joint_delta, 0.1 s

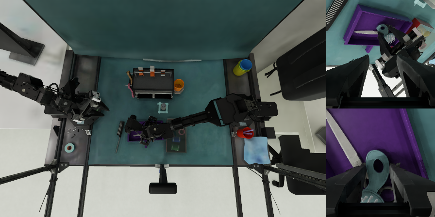R joints 15 43 -23 -7 61 36, -123 85 23, 7 19 -98, 95 -32 1, 28. L joints -21 -56 54 9 57 -144, -50 268 211, -9 -57 -81, 53 -72 45, 34. Camera -154 5 783, 21 -1 -98, 1 -100 1

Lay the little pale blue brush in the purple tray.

R500499497501503499531 L500500500500500500501
